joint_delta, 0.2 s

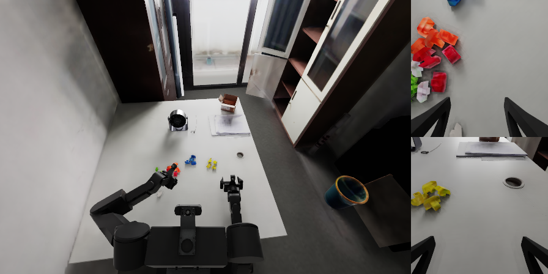R joints 5 5 -1 -106 -5 1 32, 437 -235 61, 93 0 -36, 1 -100 2, 99. L joints 38 -43 -57 117 51 23 -73, 399 145 112, 36 -26 -90, -60 -80 0, 62. Camera -98 -53 1158, 63 -1 -77, -1 -100 1

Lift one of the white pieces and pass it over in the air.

L482444506533526498507501
